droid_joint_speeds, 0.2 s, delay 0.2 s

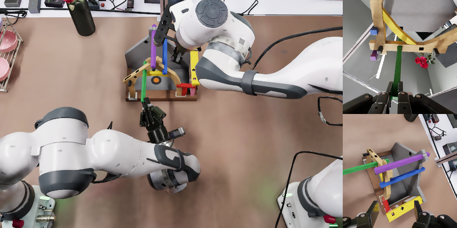R joints 39 -1 13 -112 -20 134 -8, 438 -39 398, 45 18 -87, 86 -35 37, 61. L joints -83 47 -1 -109 86 65 -25, 338 80 208, 88 35 34, 1 68 -73, 11. Camera -188 0 1147, 45 -2 -89, -1 -100 1

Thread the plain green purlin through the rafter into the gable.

[0.00, 0.00, 0.00, 0.00, 0.00, 0.00, 0.00, 0.31, 0.00, 0.00, 0.00, 0.00, 0.00, 0.00, 0.00, 1.00]
